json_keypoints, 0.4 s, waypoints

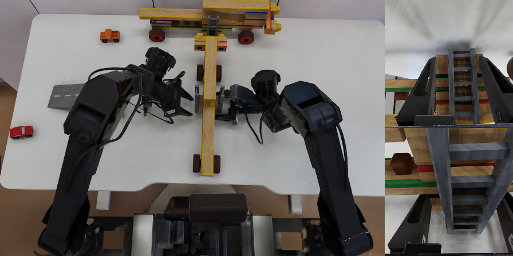R 381 -23 27, 4 97 -24, 100 -4 0, 63. L 377 39 36, -2 -65 -76, 100 -3 0, 47. Camera -1 33 954, 32 0 -95, 0 -100 0
{"right": {"points": [376.0, -139.0, 55.9, 339.0, -21.1, 26.5, 422.2, -24.3, 26.6]}, "left": {"points": [380.1, 116.8, 127.5, 410.9, 37.7, 36.4, 343.9, 39.7, 36.6]}}

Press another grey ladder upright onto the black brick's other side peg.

{"right": {"points": [357.2, -128.7, 100.7, 353.8, -13.4, 61.6, 395.0, -20.3, 59.7]}, "left": {"points": [371.5, 141.2, 167.4, 408.7, 63.2, 77.7, 341.5, 63.4, 74.8]}}
